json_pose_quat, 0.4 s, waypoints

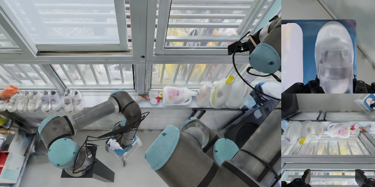R 375 -414 1416, 49 -2 -87, 1 100 -2, 87. L 346 151 367, 0 0 -100, 77 -64 0, 56. Camera -154 15 1919, 53 1 -85, 0 -100 0
{"right": {"position": [0.375, -0.414, 1.416], "rotation": [0.255, 0.005, 0.967, -0.009], "gripper": 0.087}, "left": {"position": [0.346, 0.151, 0.367], "rotation": [0.002, -0.906, -0.422, -0.001], "gripper": 0.056}}

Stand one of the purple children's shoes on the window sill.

{"left": {"position": [0.397, 0.179, 0.500], "rotation": [0.022, -0.865, -0.501, 0.007], "gripper": 0.016}}
